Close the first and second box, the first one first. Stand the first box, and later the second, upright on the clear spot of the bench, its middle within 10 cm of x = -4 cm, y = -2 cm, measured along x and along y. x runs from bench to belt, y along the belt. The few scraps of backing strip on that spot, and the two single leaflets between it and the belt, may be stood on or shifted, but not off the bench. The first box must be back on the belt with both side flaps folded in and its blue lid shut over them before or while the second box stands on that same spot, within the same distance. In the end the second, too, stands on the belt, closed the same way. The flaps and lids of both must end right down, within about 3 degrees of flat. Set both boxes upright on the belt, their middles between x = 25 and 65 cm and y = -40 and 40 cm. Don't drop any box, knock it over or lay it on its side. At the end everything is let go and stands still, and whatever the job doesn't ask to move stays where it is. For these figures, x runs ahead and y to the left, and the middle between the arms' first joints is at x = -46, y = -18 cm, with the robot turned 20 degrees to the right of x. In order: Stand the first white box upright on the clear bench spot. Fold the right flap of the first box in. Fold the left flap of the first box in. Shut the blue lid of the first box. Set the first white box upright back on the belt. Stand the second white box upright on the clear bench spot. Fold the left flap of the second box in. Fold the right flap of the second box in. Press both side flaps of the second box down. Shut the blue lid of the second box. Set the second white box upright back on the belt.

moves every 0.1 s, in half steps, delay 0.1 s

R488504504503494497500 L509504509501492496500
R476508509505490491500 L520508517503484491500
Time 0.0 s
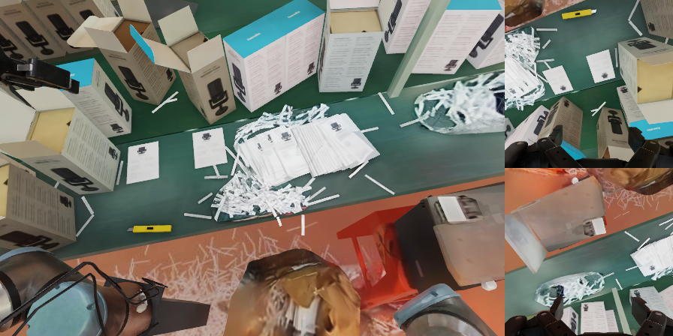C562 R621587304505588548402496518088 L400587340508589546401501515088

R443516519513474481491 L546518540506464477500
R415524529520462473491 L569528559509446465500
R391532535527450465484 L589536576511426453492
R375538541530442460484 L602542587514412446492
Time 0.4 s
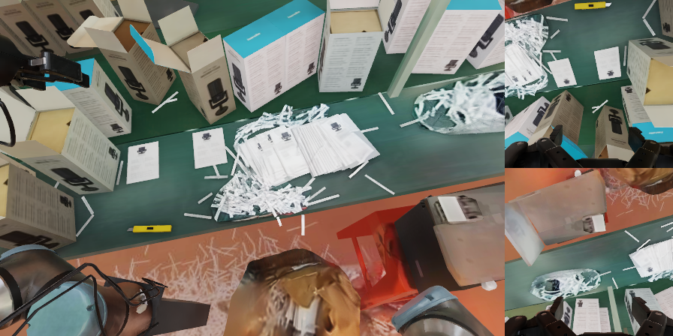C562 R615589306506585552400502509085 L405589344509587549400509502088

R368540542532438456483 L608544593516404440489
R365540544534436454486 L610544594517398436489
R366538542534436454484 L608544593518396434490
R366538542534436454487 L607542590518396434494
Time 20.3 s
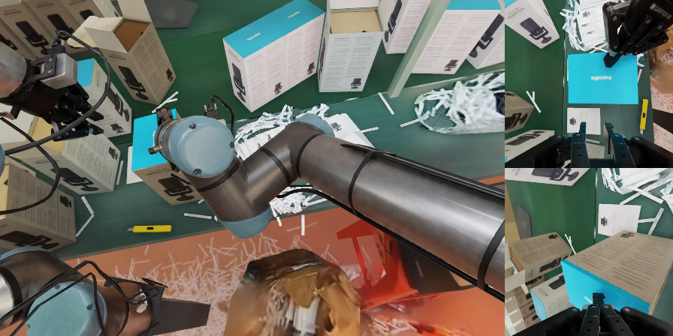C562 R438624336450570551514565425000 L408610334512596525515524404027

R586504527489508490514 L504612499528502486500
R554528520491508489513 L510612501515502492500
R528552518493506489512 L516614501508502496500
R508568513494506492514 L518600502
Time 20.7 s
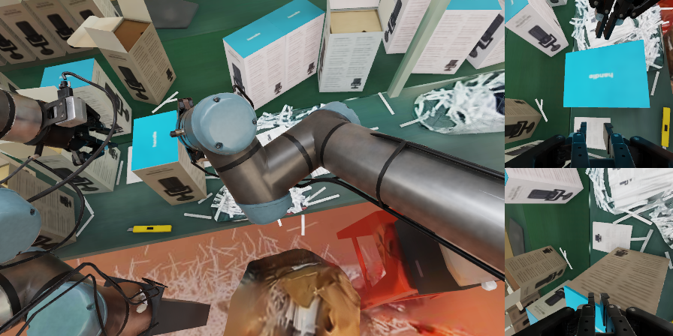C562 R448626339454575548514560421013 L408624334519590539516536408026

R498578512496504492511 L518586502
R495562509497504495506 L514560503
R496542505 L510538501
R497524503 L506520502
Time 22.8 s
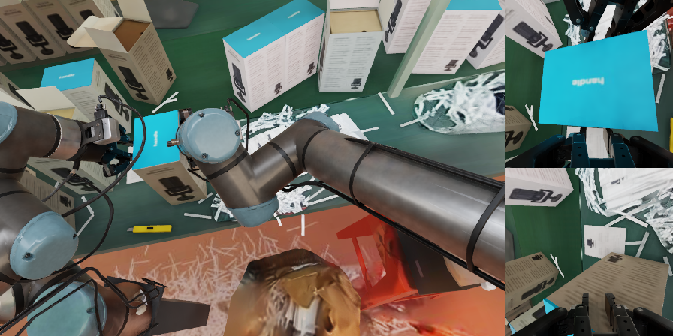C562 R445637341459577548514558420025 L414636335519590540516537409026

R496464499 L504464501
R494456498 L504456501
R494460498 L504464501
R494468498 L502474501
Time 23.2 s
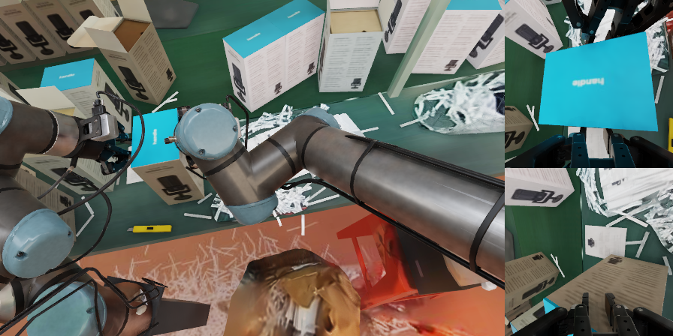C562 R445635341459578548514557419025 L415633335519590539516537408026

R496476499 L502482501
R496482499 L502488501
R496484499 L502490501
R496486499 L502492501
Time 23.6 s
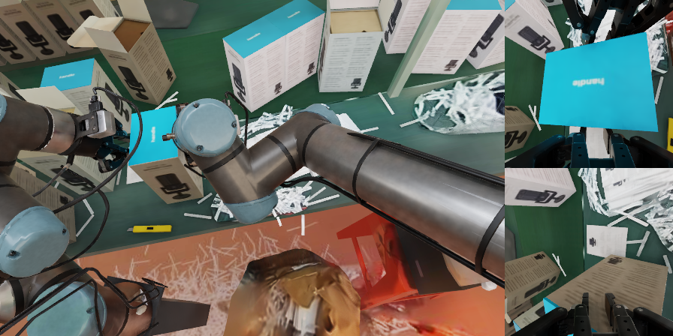C562 R445633341459578548514557419025 L415631335519590539516537408026

R496486501 L502494501
R496486501 L502494501
R496488501 L502494501
R496488501 L502494501
R496488501 L504494501
R496488499 L504494501
R496488499 L504494501
R496488499 L504494501
R496488499 L504494499
R494484517 L503490518
R493478534 L501484534
R491474566501498503500 L499480567
R490474594 L496478594
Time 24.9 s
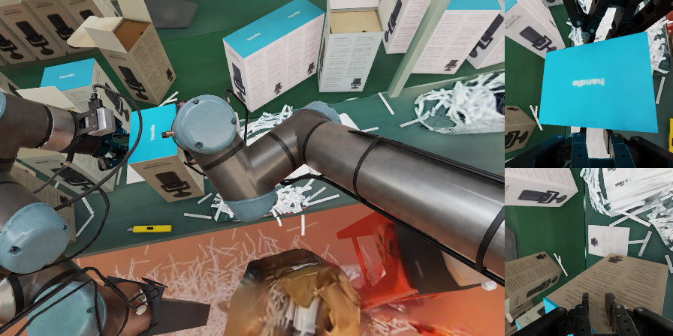C562 R445631342459578548514557419025 L415631336519590540516537408026

R497478617 L503480617501498498500
R505482632 L511486632
R520488648 L526490650
R535490661 L541494663
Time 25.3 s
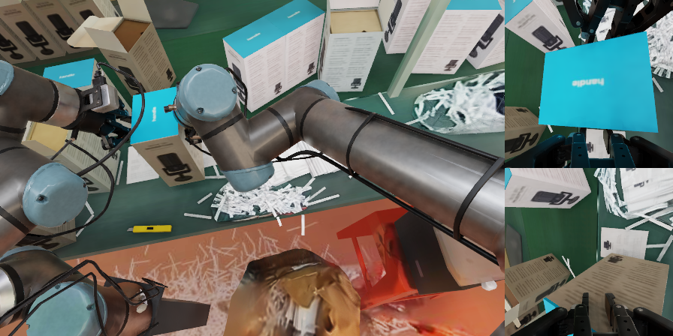C562 R445629355459578548514557419025 L415629349519590540517537409026

R548492672 L554496674
R557494677 L563496679
R555494676 L563498679
R554496674 L560498676
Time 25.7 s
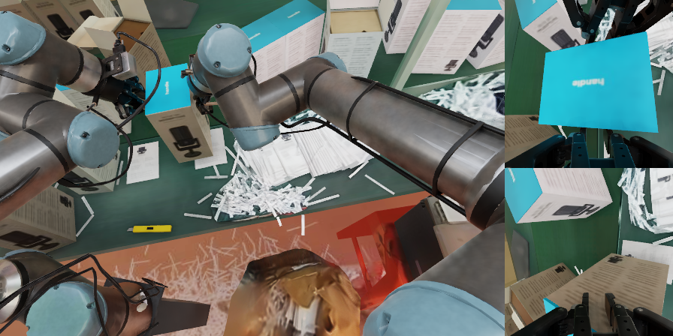C562 R450629375459578548514557419025 L420628369518590540517537409026

R546500673 L553504676
R541506674 L549508676
R534512652 L541514655
R526516631 L534520633
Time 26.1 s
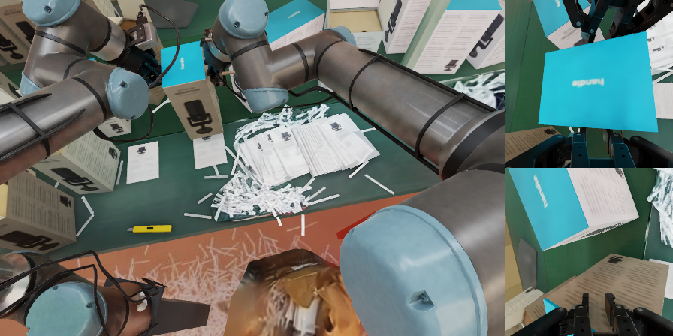C562 R456630397459578548514557419025 L426629390518590540517537409026

R516524592 L525528595
R509530562 L516532564
R503528535 L512532540
R500526519 L508528521
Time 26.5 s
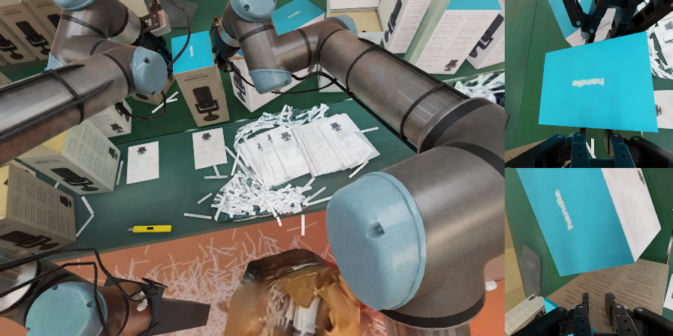C562 R459633409459578548514557419025 L429633403518590540517537409026

R497518509 L506520513
R496512505 L504514506
R499506502 L497508501
R502500501 L492502499
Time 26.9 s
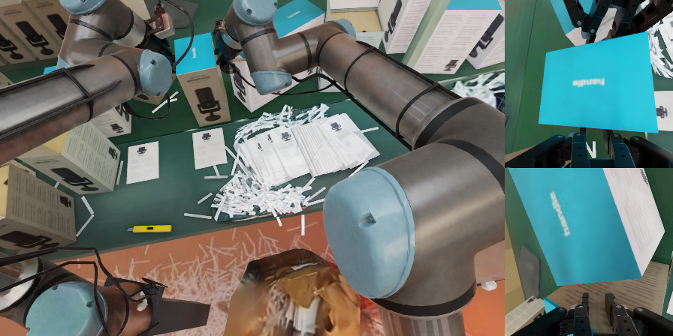C562 R460636411459578548514557419025 L430636405518590540517537409026

R508496501 L480498496
R514494503 L472496495
R514492503 L474494496
R511490504 L480494497
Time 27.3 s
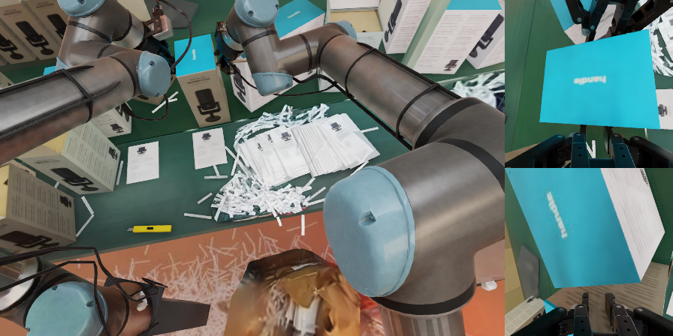C562 R460637411458577548514557419025 L428636405519590540517537409026

R508490503 L486494497
R504490501 L492494499
R502492501 L496496499
R502492501 L496496499
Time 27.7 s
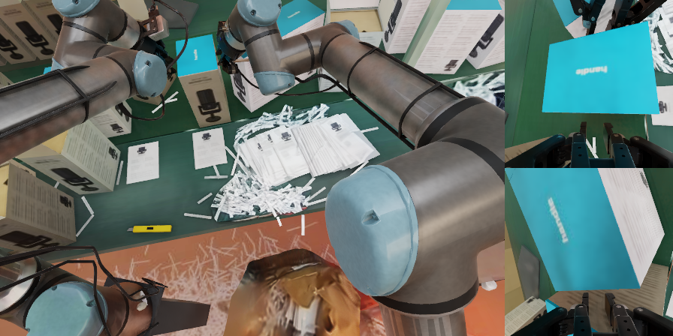C562 R461637411458577548515557419025 L426636404519590540517537409026

R502492501 L498496499
R502492501 L498496499
R502494501 L498496499
R502496501 L498496499
L498496499
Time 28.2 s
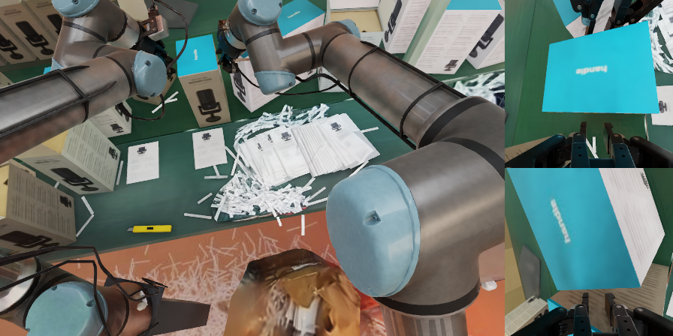C562 R462636411458577548514558420025 L426636404519590540517537409026

hold
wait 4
R508494484 L499488491503502503500
R516488465 L497476484508502507500
R526484435 L489450469516506516500
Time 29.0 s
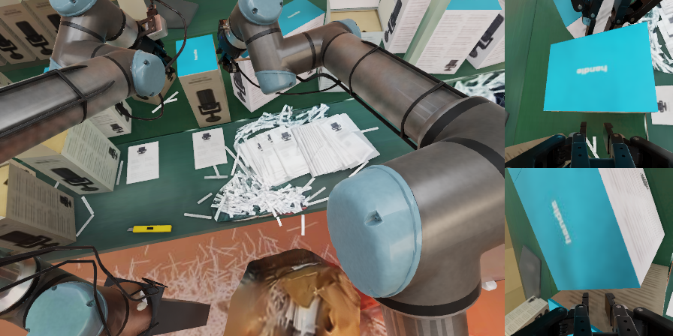C562 R462636411458577548514558420025 L426635404519590540517537409026

R532482410502498501500 L483430456524508523500
R535488377508498501493 L473414453534510532510
R535494351513496500493 L465406454540512539510
R526500351523494499489 L433406480545514542516
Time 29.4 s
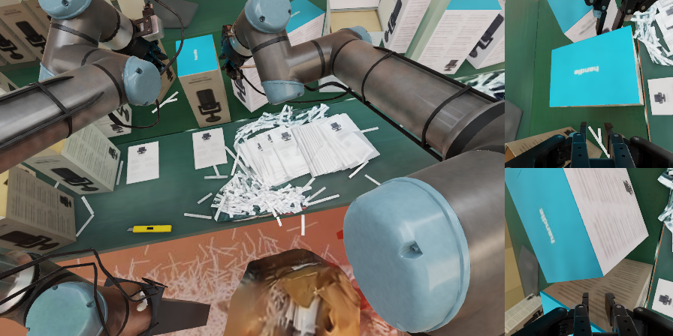C562 R465634401458577548515558420025 L424628400513587548511547412026

R520504357532494500489 L404408504546516545516
R487512380542492501489 L367416532545514542517
R454518398548492501492 L341422553542514539512
R406526410552490501491 L338440556535510533514
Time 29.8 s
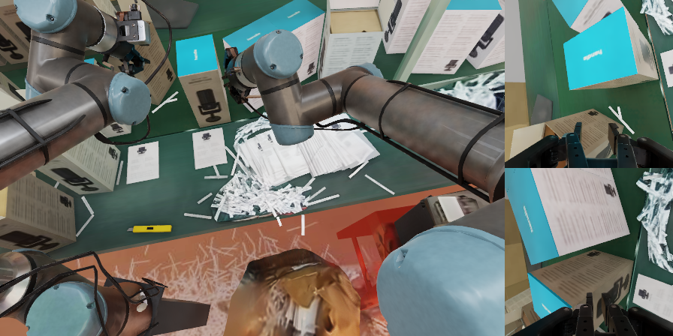C562 R467635385456570556517568428015 L413617399502578563495563422041

R365532417552490501492 L343454553528508528512
R334540422551492500492 L363476543522506522512
R314546425549492499494 L381490534517504518509
R305546429546492501494 L403498525513504513509
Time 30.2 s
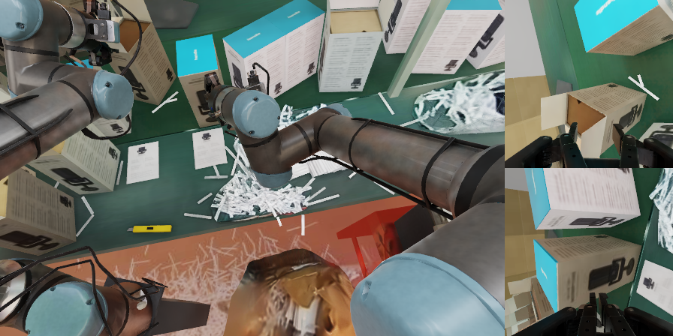C562 R453638375454556568519582446007 L395610406495569573484571432052

R299544433544492502495 L418506519509504509506
R325540444535494501500 L441506512506502506500
R351536453529496501500 L461506508504502506500
R399526468519498500500 L477506505
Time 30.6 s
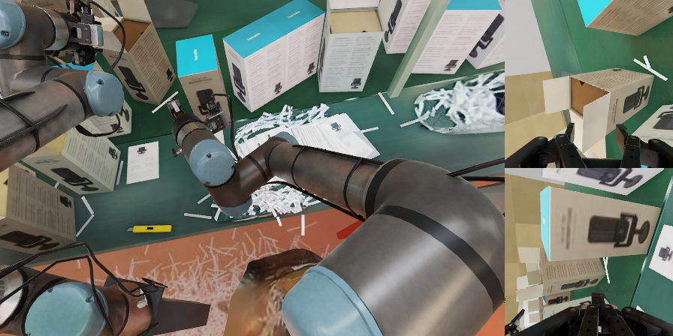C562 R430642367451543576520590462002 L384610408493565576480574435059

R437518479511498499500 L489506503
R466512489 L495504503
R483508494 L497504501
R491506497 L499504502
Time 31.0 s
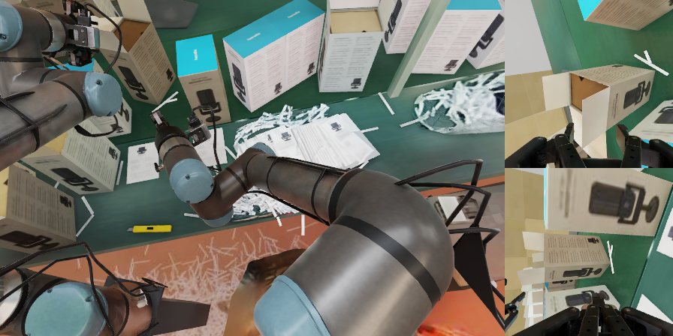C562 R421644364451538578521592468002 L382610408493564577479574436060

R494504498 L499504502
R498504499
hold
hold
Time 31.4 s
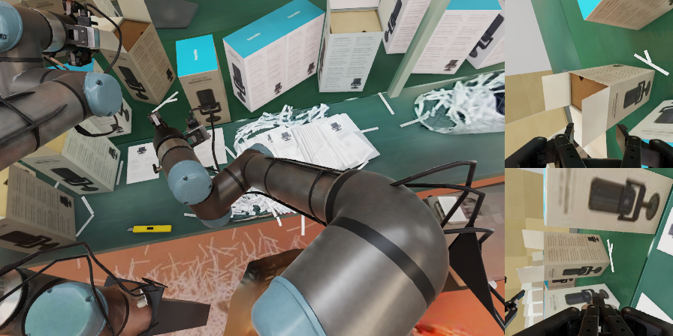C562 R420645364450538578521592468002 L382610409493564577479574436060

hold
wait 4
L500508513
L500518525
L499534548
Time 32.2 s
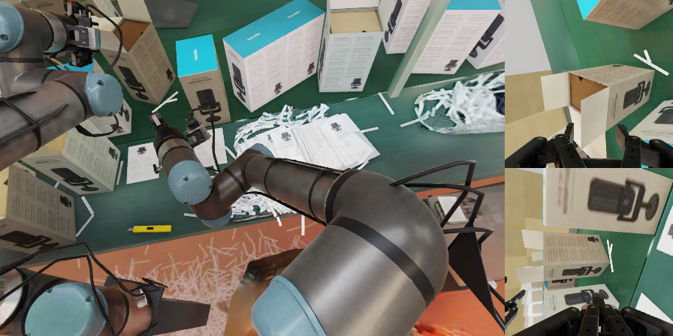C562 R420645364451538578521592468002 L382611409493564576479574436060

L498550569
L499556571
L498558569
L494548538500500500485
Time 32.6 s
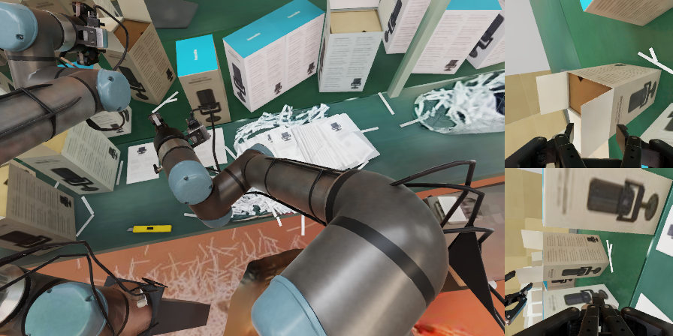C562 R420645364451538578521592468002 L382616416493564576479574436060

L490538505500500500485
L486526479500500500462
L482518458500500500462
L485514457500500500460
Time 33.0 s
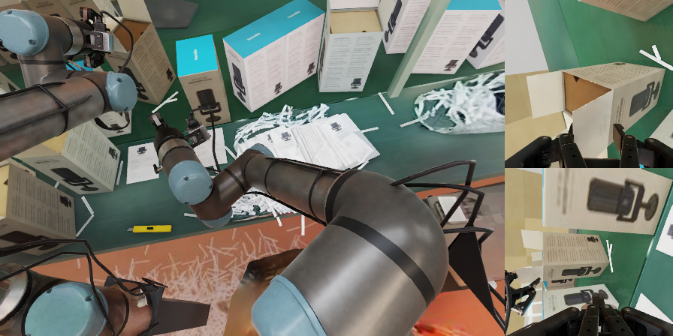C562 R420645364451538578521592468002 L381622418493564576479574436049

L486508460500500500462
L490506472500500500464
L494504481500500500478
L497502491500500500483
